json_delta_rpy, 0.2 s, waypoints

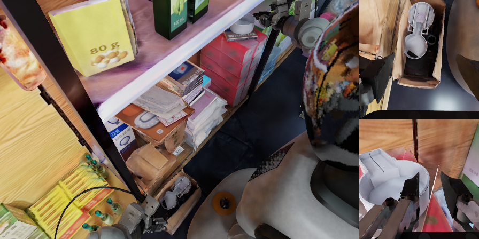R 453 -603 527, 86 -39 -34, -41 -91 0, 25. L 270 200 268, 7 -56 -83, -99 -12 0, 72. Camera 107 274 1118, 35 -39 -85, -75 -67 0

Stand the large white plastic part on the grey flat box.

{"right": {"position": {"x": -15.6, "y": 10.2, "z": 2.1}, "rotation": {"roll": 0.0, "pitch": -0.5, "yaw": 1.0}, "grip": 0.28}, "left": {"position": {"x": 0.2, "y": 0.1, "z": 0.0}, "rotation": {"roll": 0.0, "pitch": -0.1, "yaw": 0.1}}}
